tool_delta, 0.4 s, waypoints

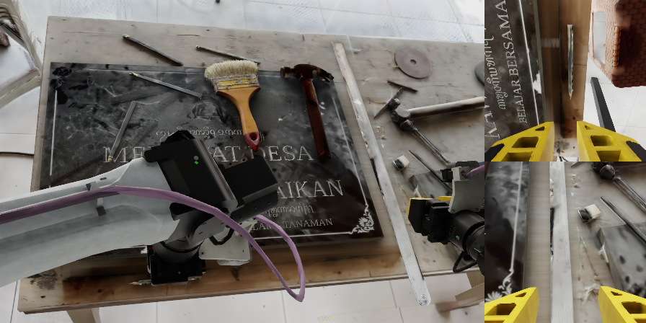R 472 612 327, -2 67 74, 99 -9 11, 42. L 30 593 193, -2 100 6, 16 7 -98, 16. Camera 719, 19 84 51, 98 -22 0

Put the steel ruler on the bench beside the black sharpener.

R530503488500513495501 L499499486503506500499
